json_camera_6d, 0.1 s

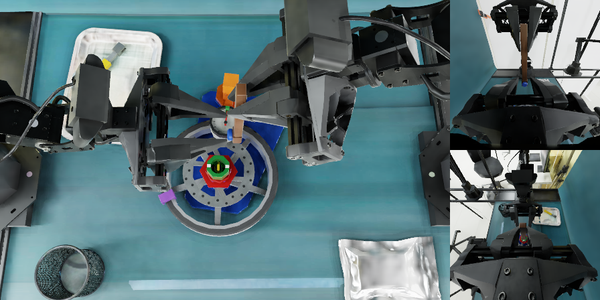R 14 -50 421, -80 17 58, 0 -96 28, 13. L -9 -28 492, 100 -1 0, 1 96 -28, 30. Camera 775, -1 -28 -96
{"right": {"position": [0.014, -0.050, 0.421], "rotation": [-0.601, -0.220, -0.768, -0.004, -0.960, 0.278], "gripper": 0.013}, "left": {"position": [-0.009, -0.028, 0.492], "rotation": [-0.001, -0.284, -0.959, 0.007, 0.959, -0.284], "gripper": 0.030}}

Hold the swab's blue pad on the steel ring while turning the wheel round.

{"right": {"position": [0.013, -0.046, 0.424], "rotation": [-0.614, -0.199, -0.764, -0.017, -0.964, 0.264], "gripper": 0.000}, "left": {"position": [-0.037, -0.026, 0.498], "rotation": [0.036, -0.321, -0.946, 0.008, 0.947, -0.321], "gripper": 0.031}}
